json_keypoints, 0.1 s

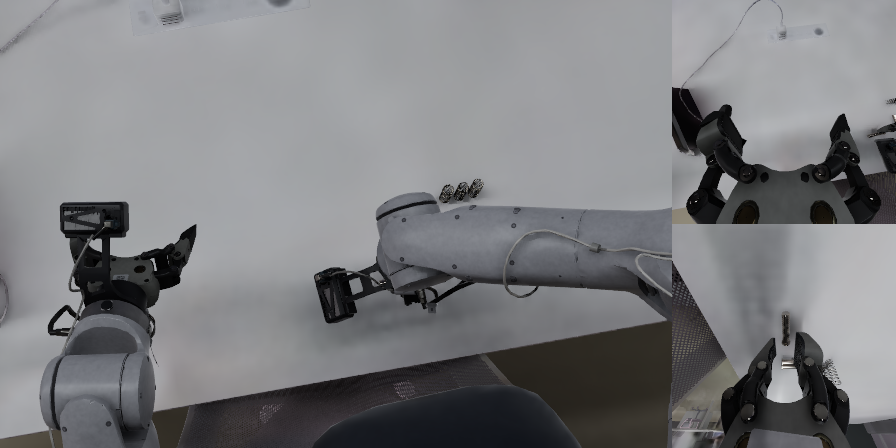R 373 -84 40, 0 0 -100, 100 10 0, 25. L 456 236 228, 80 -13 -58, -15 -99 2, 121. Camera 185 42 1272, 22 -4 -97, -18 -98 0
{"right": {"points": [372.3, -84.9, 160.1, 350.2, -86.5, 40.1, 394.9, -82.2, 40.2]}, "left": {"points": [359.9, 251.7, 297.5, 446.0, 166.2, 229.5, 466.7, 305.2, 226.2]}}

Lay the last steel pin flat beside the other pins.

{"right": {"points": [371.8, -84.7, 149.3, 349.5, -86.6, 29.3, 394.1, -82.3, 29.3]}}
